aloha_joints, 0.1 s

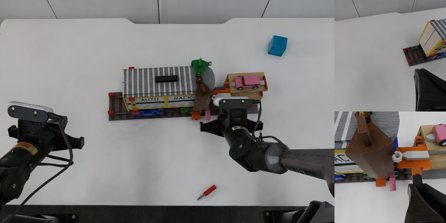R joints 45 95 -28 77 -31 -41, 297 -163 113, 68 3 -73, 1 -100 -2, 14. L joints -9 46 -20 -7 18 8, 244 259 233, 75 -15 -65, -19 -98 0, 0. Camera 11 5 845, 38 0 -92, -2 -100 -1
[-0.159, 0.808, -0.358, -0.129, 0.321, 0.146, 0.00, 0.782, 1.664, -0.489, 1.347, -0.542, -0.709, 0.14]

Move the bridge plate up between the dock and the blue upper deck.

[-0.159, 0.808, -0.358, -0.129, 0.321, 0.146, 0.00, 0.765, 1.672, -0.491, 1.304, -0.540, -0.690, 0.00]
